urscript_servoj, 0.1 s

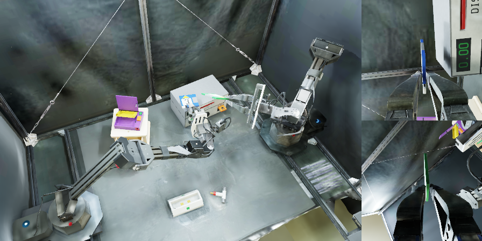R joints 35 -31 47 -87 81 -125, 54 -166 340, 73 68 -9, -49 42 -77, 5. L joints 0 50 -24 93 83 -23, 206 -96 169, 99 -16 -1, 0 5 -100, 4. Camera -480 242 1075, 56 -24 -80, -39 -92 0
servoj([0.6074, -0.5467, 0.8231, -1.5169, 1.4223, -2.1758]) # right
rq_move(236) # right
servoj([-0.0072, 0.8693, -0.4169, 1.6241, 1.4424, -0.3994]) # left
rq_move(236) # left

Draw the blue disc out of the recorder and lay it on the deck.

rq_move(255) # right
servoj([-0.0002, 0.8683, -0.4115, 1.6390, 1.4452, -0.4266]) # left
rq_move(255) # left
